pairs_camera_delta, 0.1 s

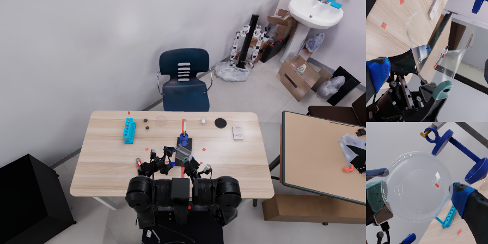R 26 189 1128, -37 -92 11, 34 -2 94, 64. L -39 183 1117, 71 -25 66, 21 -82 -53, 94. Camera 1245, 1 -53 -85

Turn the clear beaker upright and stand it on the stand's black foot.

R: position x=-1 y=+0 z=+0 rotation rx=+0.0 ry=-0.1 rz=-0.3 grip=-12 | L: position x=+20 y=-9 z=+18 rotation rx=-0.2 ry=-0.1 rz=+0.7
